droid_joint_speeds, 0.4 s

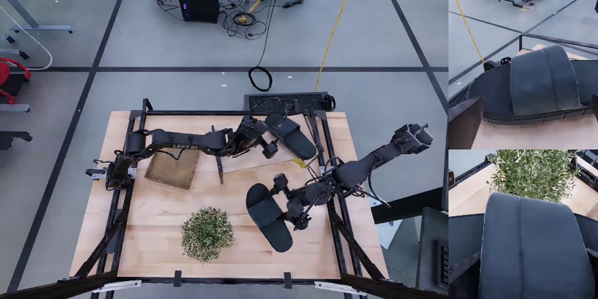R joints 29 64 46 -19 11 -17, -134 -138 214, -20 79 -58, 81 47 36, 67. L joints 8 128 104 1 -25 -11, 147 -163 219, 52 -78 -35, -83 -56 1, 80. Camera -251 4 931, 41 1 -91, 1 -100 -1

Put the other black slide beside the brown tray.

[0.00, 0.00, 0.00, 0.00, 0.00, 0.00, 0.65, 0.01, 0.03, 0.02, 0.01, 0.00, 0.01, 0.00]
